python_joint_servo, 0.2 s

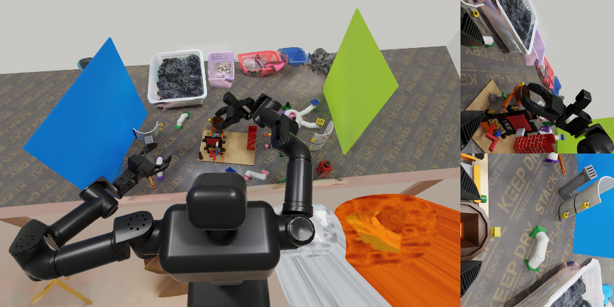R joints 80 -169 -41 -48 -98 -6 49, 627 30 112, 11 78 -61, 99 -14 0, 70. L joints -75 108 -102 -137 54 -12 0, 409 250 204, 78 -58 -23, -62 -75 -24, 77. Camera -167 -34 1178, 49 0 -87, -3 -100 -1
right.servo_j([1.400, -2.953, -0.720, -0.836, -1.708, -0.113, 0.856])
right.gripper.move(0.070)
left.servo_j([-1.304, 1.880, -1.781, -2.384, 0.941, -0.207, 0.003])
left.gripper.move(0.077)

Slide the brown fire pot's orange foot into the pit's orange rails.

right.servo_j([1.393, -2.944, -0.717, -0.867, -1.704, -0.118, 0.836])
right.gripper.move(0.029)
